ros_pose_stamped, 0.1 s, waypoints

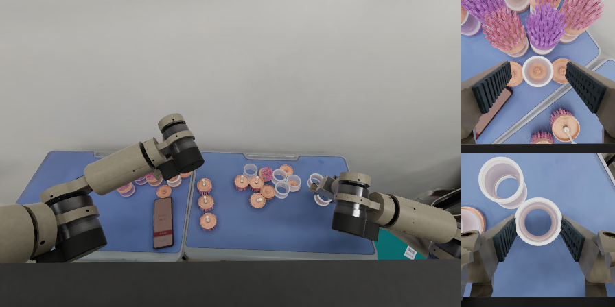R 407 -323 37, 32 -20 -92, -54 -84 -1, 48. L 490 205 83, 23 26 -94, 75 -66 0, 63. Base. Head 0 53. Camera 78 0 721, 60 -1 -80, -1 -100 0
right_pose: {position: {x: 0.4068, y: -0.3227, z: 0.0370}, orientation: {x: 0.940, y: -0.279, z: 0.188, w: 0.053}}
right_gripper: {position: 0.0477}
left_pose: {position: {x: 0.4904, y: 0.2051, z: 0.0833}, orientation: {x: -0.897, y: -0.405, z: -0.160, w: 0.072}}
left_gripper: {position: 0.0630}
base: {forward: 0.0000, left: 0.0000, turn_left: 0.000}
head: {pan: 0.000, tilt: 0.919}

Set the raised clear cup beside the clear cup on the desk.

right_pose: {position: {x: 0.4071, y: -0.3223, z: 0.0333}, orientation: {x: 0.940, y: -0.280, z: 0.187, w: 0.052}}
right_gripper: {position: 0.0332}
left_pose: {position: {x: 0.4901, y: 0.2049, z: 0.0833}, orientation: {x: -0.897, y: -0.407, z: -0.159, w: 0.071}}
left_gripper: {position: 0.0639}
base: {forward: -0.0004, left: -0.0003, turn_left: 0.001}
head: {pan: 0.000, tilt: 0.916}
